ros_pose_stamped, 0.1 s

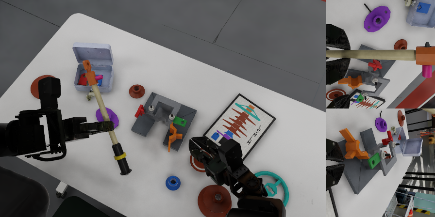R 502 -125 63, 38 80 -47, 90 -43 0, 5. L 394 97 135, 59 -26 -77, 36 -76 54, 16. Camera 157 -213 954, 40 22 -89, 49 -87 0
right_pose: {position: {x: 0.5017, y: -0.1251, z: 0.0626}, orientation: {x: -0.723, y: -0.459, z: -0.436, w: 0.275}}
right_gripper: {position: 0.0052}
left_pose: {position: {x: 0.3937, y: 0.0970, z: 0.1354}, orientation: {x: 0.901, y: 0.265, z: 0.262, w: 0.220}}
left_gripper: {position: 0.0159}

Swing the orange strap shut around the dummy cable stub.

right_pose: {position: {x: 0.5015, y: -0.1250, z: 0.0626}, orientation: {x: -0.724, y: -0.459, z: -0.435, w: 0.276}}
right_gripper: {position: 0.0048}
left_pose: {position: {x: 0.4016, y: 0.0762, z: 0.1488}, orientation: {x: 0.904, y: 0.157, z: 0.331, w: 0.222}}
left_gripper: {position: 0.0005}
